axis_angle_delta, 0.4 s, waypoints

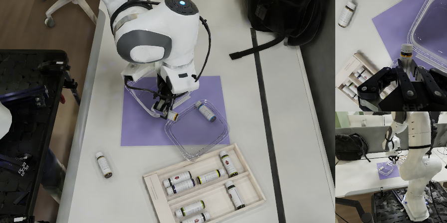R 510 29 107, -9 -13 -99, 42 90 -16, 23. Camera 525 -445 878, -1 53 -85, 100 2 0

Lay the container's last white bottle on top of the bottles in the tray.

position: 2.8 -10.8 0.8; rotation: 0.19 -0.05 0.98 30.6; gripper: 0.0
